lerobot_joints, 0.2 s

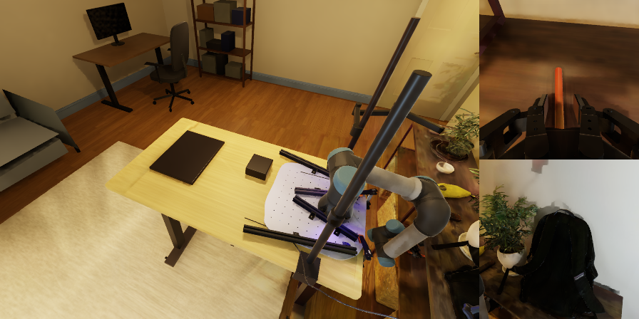R joints -168 16 81 -235 -95 5, 576 238 33, 74 7 -67, 9 -100 0, 34. Camera -168 -718 1351, -29 66 -69, 92 40 0
{"j1.pos": -167.8, "j2.pos": 15.8, "j3.pos": 80.9, "j4.pos": -234.6, "j5.pos": -95.1, "j6.pos": 4.8, "grip.pos": 40}

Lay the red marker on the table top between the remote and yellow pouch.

{"j1.pos": -167.8, "j2.pos": 16.2, "j3.pos": 80.1, "j4.pos": -234.2, "j5.pos": -95.0, "j6.pos": 4.7, "grip.pos": 39}
